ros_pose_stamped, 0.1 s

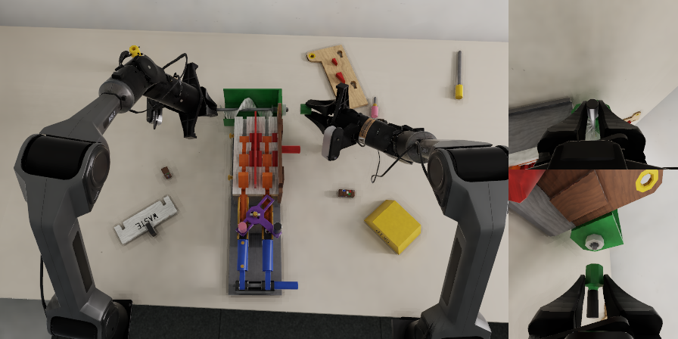R 468 -88 61, 53 79 -32, 49 2 87, 22. L 455 141 65, 21 -49 -85, 98 5 21, 13. Camera -3 12 840, 38 3 -93, 5 -100 -1
right_pose: {position: {x: 0.4682, y: -0.0875, z: 0.0609}, orientation: {x: 0.387, y: 0.713, z: 0.582, w: 0.054}}
right_gripper: {position: 0.0216}
left_pose: {position: {x: 0.4554, y: 0.1414, z: 0.0648}, orientation: {x: 0.682, y: 0.677, z: -0.102, w: 0.258}}
left_gripper: {position: 0.0127}

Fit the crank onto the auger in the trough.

right_pose: {position: {x: 0.4681, y: -0.0876, z: 0.0609}, orientation: {x: 0.387, y: 0.713, z: 0.582, w: 0.054}}
right_gripper: {position: 0.0065}
left_pose: {position: {x: 0.4568, y: 0.1414, z: 0.0665}, orientation: {x: 0.686, y: 0.673, z: -0.097, w: 0.260}}
left_gripper: {position: 0.0000}
